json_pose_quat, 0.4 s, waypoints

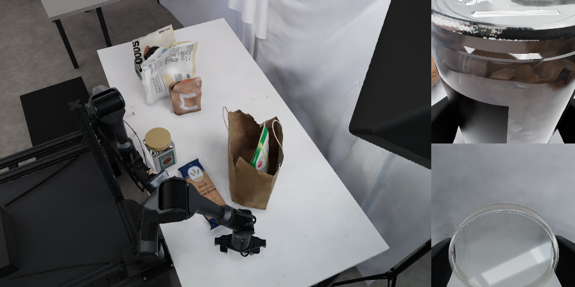R 267 -394 27, -1 0 -100, 89 -45 -1, 75. L 119 -157 38, 35 -86 -38, -93 -38 0, 74. Camera 23 -745 1217, 24 53 -81, 91 -41 0
{"right": {"position": [0.267, -0.394, 0.027], "rotation": [0.003, -0.852, -0.523, 0.002], "gripper": 0.075}, "left": {"position": [0.119, -0.157, 0.038], "rotation": [0.312, 0.689, -0.462, 0.462], "gripper": 0.074}}

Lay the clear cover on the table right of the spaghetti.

{"right": {"position": [0.267, -0.398, 0.012], "rotation": [0.001, -0.845, -0.534, 0.005], "gripper": 0.034}, "left": {"position": [0.118, -0.157, 0.038], "rotation": [0.311, 0.686, -0.467, 0.463], "gripper": 0.033}}
